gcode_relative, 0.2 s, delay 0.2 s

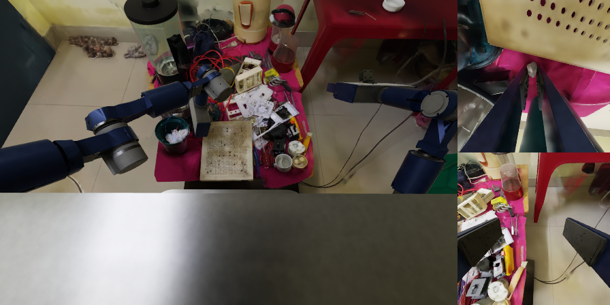R 575 -370 223, 74 4 -67, 1 -100 -4, 86. L 528 139 19, -5 24 -97, -97 -23 -1, 10. Base. Head 0 66. Camera 120 0 723, 41 1 -91, 0 -100 0

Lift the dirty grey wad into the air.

T2 G91 G1 X-0.7 Y0.4 Z-0.5 A0.0 B0.0 C0.0 S2.2
